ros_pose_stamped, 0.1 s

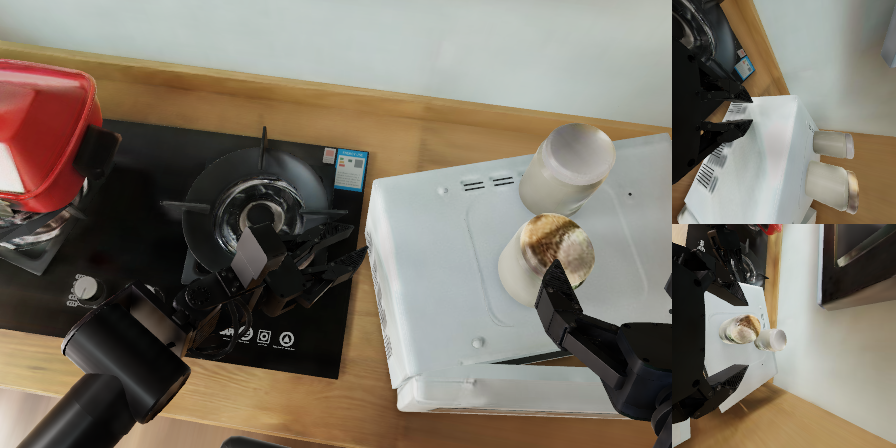R 371 -221 385, 79 14 -60, 16 -99 -1, 103. L 424 31 135, 66 -63 -41, -69 -73 0, 32. Camera 158 -10 890, 36 8 -93, 23 -97 0
right_pose: {position: {x: 0.3712, y: -0.2209, z: 0.3854}, orientation: {x: -0.890, y: -0.072, z: -0.448, w: 0.040}}
right_gripper: {position: 0.1030}
left_pose: {position: {x: 0.4245, y: 0.0307, z: 0.1345}, orientation: {x: 0.781, y: -0.311, z: 0.504, w: 0.202}}
left_gripper: {position: 0.0319}

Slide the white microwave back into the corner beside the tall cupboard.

left_pose: {position: {x: 0.4322, y: 0.0258, z: 0.1358}, orientation: {x: 0.780, y: -0.311, z: 0.504, w: 0.203}}
left_gripper: {position: 0.0000}
